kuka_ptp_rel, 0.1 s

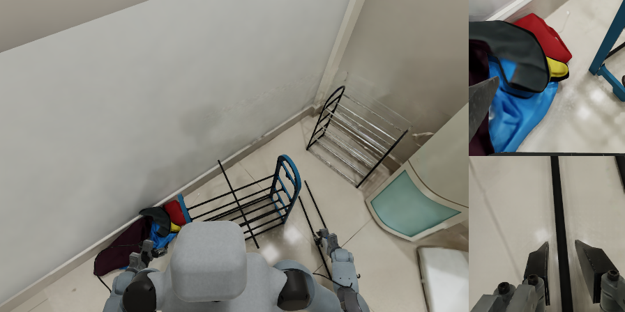R joints -81 47 27 57 32 0 -27, 341 -537 37, 64 12 -76, 18 -98 0, 25. L joints 118 -62 -48 -114 -25 9 18, 291 325 228, 77 -23 -60, -26 -96 4, 101. Camera -90 -47 1591, 54 -2 -84, -4 -100 0

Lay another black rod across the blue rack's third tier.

R: PTP_REL {A1 1.23, A2 0.58, A3 -0.64, A4 -1.88, A5 -0.48, A6 0.78, A7 -0.37}
R: GRIP(26.1)
